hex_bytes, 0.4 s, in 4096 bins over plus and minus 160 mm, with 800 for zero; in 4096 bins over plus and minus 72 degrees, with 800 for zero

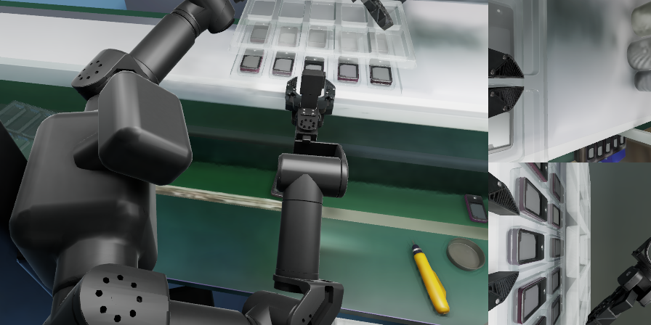R 172 536 772, 17 8 98, 98 0 -18, 71. L 367 442 902, 70 71 -13, -18 0 -98, 12. Camera 1016, 0 73 68, 100 1 0

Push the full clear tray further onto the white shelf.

7D98104A88038017FE5AB86096687F8028007FEFFF
